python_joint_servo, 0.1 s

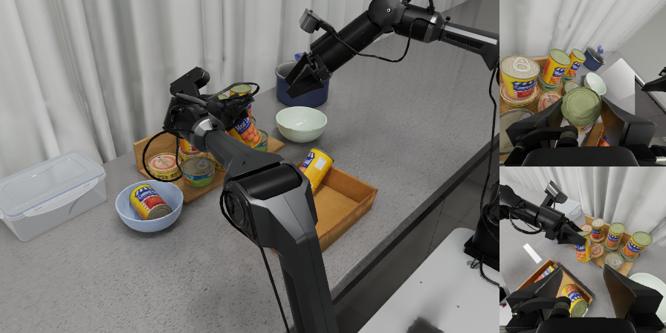R joints 17 93 -97 31 57 -31, 408 -81 232, 52 57 -64, 67 -73 -11, 67. L joints -14 118 -109 -64 56 36, 494 9 163, 37 -83 -43, -62 -56 55, 54. Camera -145 590 623, 58 -58 -57, -71 -71 0
right.servo_j([0.296, 1.619, -1.689, 0.541, 0.997, -0.539])
right.gripper.move(0.067)
left.servo_j([-0.237, 2.065, -1.907, -1.109, 0.979, 0.627])
left.gripper.move(0.054)

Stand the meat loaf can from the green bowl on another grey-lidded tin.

right.servo_j([0.393, 1.571, -1.639, 0.403, 1.012, -0.306])
right.gripper.move(0.068)
left.servo_j([-0.218, 2.043, -1.930, -1.040, 0.938, 0.716])
left.gripper.move(0.013)
